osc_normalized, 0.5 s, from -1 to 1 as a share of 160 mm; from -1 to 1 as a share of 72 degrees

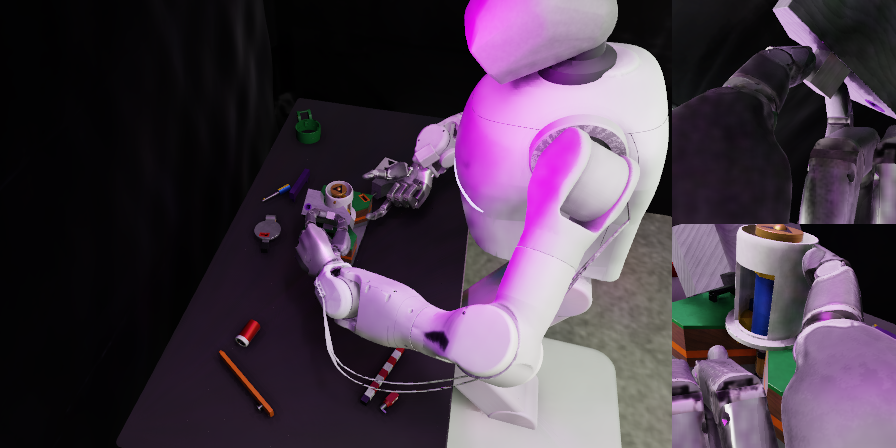R 351 -22 128, 65 70 29, 23 -54 81, 81, tips -61 -47 202, -59 -144 201, -28 -77 98, -6 -78 91, 12 -85 82. L 423 91 156, -7 -97 -21, 100 -7 0, 17, tips -45 84 194, -44 109 194, -26 79 99, -6 81 93, 13 87 83. Camera 227 890 994, 16 -67 -72, -97 -22 0

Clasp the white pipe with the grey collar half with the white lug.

[0.000, 0.000, 0.000, 0.000, 0.000, 0.000, -0.77, 0.000, 0.000, 0.000, 0.000, 0.000, 0.000, 0.000, 0.000, 0.000, 0.000, 0.000, 0.000, 0.000, 0.000, 0.000, -0.001, 0.002, -0.090, -0.007, 0.000, 0.007, 1.00, 0.000, 0.000, 0.000, 0.000, 0.000, 0.000, 0.000, 0.000, 0.000, 0.000, 0.000, 0.000, 0.000, 0.000, 0.000]
